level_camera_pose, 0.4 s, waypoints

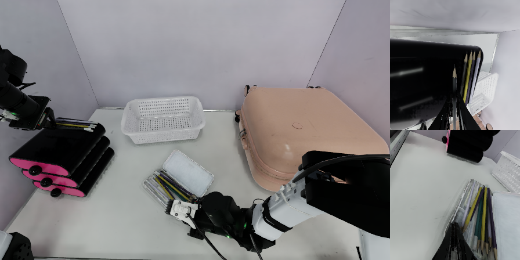R -41 575 260, -79 48 38, 26 -31 92, 0. L -447 378 443, 1 92 38, 8 -38 92, 5. Camera 601, 1 66 75, 100 -2 0
R490644315421548538526469592000 L388594361501592538508462592005

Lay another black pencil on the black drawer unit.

L387594361498592540511461591000
